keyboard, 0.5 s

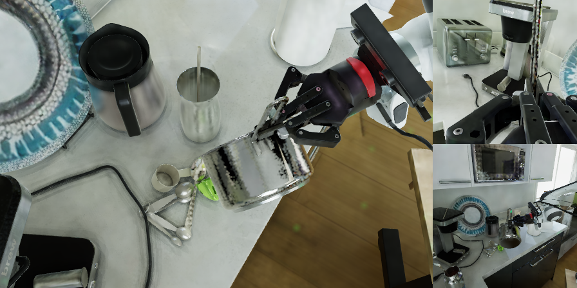R 66 472 260, -89 12 -44, -45 -13 88, 4. Camera 745, 0 89 45, 100 0 0

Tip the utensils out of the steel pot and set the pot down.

> d44 f4 w34 i13 q4 j8 x4
